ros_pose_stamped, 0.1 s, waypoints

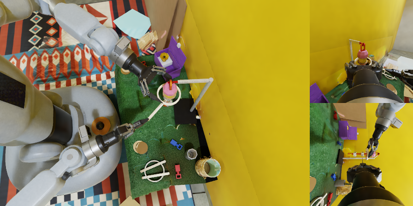R 424 -76 203, 96 29 3, -3 -1 100, 1. L 523 -3 248, 66 -69 -31, -72 -69 0, 88. Camera 422 -247 848, 7 34 -94, 98 -19 0
right_pose: {position: {x: 0.4241, y: -0.0758, z: 0.2027}, orientation: {x: 0.415, y: 0.561, z: 0.575, w: 0.427}}
right_gripper: {position: 0.0010}
left_pose: {position: {x: 0.5228, y: -0.0027, z: 0.2480}, orientation: {x: 0.745, y: -0.319, z: 0.539, w: 0.230}}
left_gripper: {position: 0.0879}

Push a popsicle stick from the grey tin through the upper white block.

right_pose: {position: {x: 0.4241, y: -0.0758, z: 0.2047}, orientation: {x: 0.417, y: 0.569, z: 0.563, w: 0.431}}
right_gripper: {position: 0.0006}
left_pose: {position: {x: 0.5153, y: -0.0094, z: 0.2480}, orientation: {x: 0.745, y: -0.318, z: 0.540, w: 0.230}}
left_gripper: {position: 0.0773}
